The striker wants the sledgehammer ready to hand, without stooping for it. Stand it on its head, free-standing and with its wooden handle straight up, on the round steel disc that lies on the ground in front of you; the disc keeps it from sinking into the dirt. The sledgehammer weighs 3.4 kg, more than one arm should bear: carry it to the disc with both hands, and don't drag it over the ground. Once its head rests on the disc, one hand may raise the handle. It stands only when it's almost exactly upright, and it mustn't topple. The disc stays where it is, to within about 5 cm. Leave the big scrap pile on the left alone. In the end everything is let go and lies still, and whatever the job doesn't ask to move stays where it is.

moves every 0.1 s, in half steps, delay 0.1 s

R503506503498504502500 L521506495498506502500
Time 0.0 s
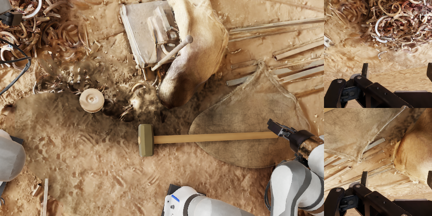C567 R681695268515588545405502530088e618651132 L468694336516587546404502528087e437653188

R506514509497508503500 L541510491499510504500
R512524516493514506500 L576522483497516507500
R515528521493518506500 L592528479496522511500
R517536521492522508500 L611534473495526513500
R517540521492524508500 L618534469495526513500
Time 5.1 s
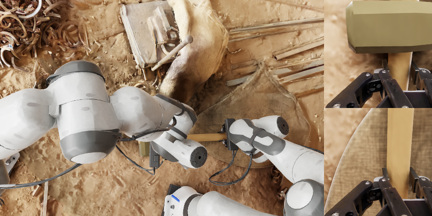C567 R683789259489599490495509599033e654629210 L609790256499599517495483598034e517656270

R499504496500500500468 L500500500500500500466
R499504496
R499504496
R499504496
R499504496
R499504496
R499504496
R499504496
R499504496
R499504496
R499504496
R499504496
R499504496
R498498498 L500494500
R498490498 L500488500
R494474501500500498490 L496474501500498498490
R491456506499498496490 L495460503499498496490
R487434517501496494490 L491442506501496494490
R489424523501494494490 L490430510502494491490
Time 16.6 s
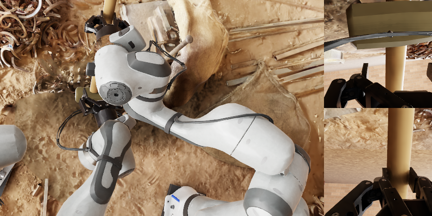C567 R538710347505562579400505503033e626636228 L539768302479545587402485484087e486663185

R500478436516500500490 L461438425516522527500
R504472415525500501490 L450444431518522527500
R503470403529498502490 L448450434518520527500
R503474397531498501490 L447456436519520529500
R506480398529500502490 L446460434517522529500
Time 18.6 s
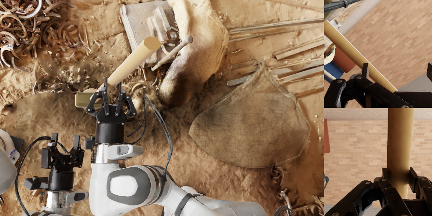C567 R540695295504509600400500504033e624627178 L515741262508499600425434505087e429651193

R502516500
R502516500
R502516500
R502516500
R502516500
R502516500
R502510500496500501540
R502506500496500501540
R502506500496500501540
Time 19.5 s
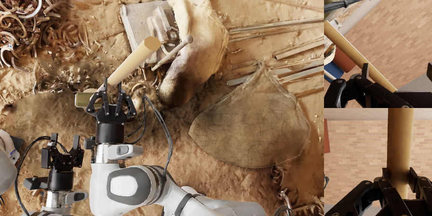C567 R540695295504509599400500504037e624627178 L514741262508499600425434505087e429651193

R502496500500500498540
R501496485500500498538
R502496473500502500529
R513494448500502500519
R522494432502502498510
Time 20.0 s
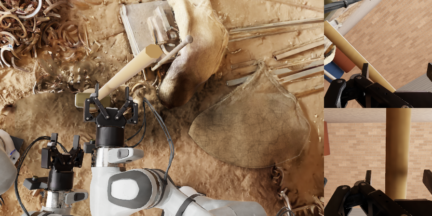C567 R540695292504510599400500504082e625627174 L514741262508499600425434505087e429651193

R545496426
R563498433
R567502458
R557502473
R531504491
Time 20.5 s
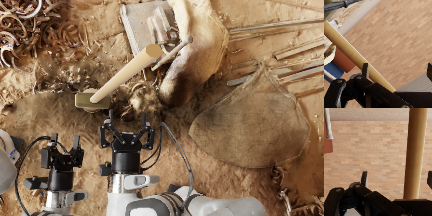C567 R552694277504509599400500504088e635632153 L514741262508499600425434505087e429651193

R510500498
hold
hold
hold
hold
hold
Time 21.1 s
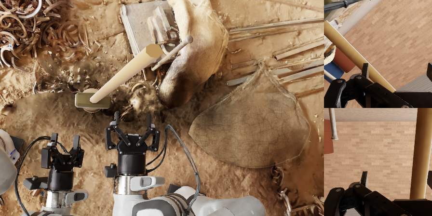C567 R554695276504509599400500504088e637634150 L514741262508499600425434505087e429651193

hold
hold
hold
hold
hold
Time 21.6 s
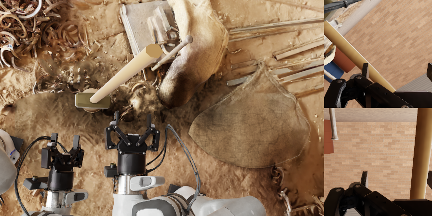C567 R554695276505510599400501505088e637634151 L514741262508499600425434505087e429651193

hold
hold
hold
hold
hold
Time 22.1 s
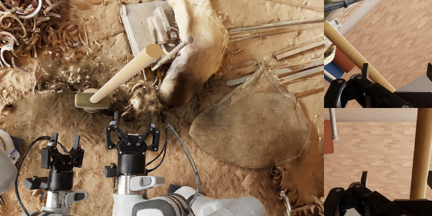C567 R554695276505510599400501505088e637634151 L514741262508499600425434505087e429651193

hold
hold
hold
hold
hold
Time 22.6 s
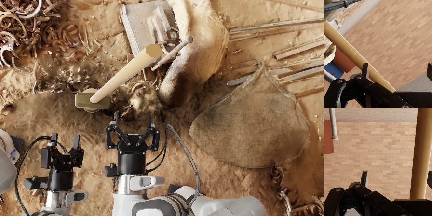C567 R554695276505510599400501505088e637634151 L514741262508499600425434505087e429651193

done
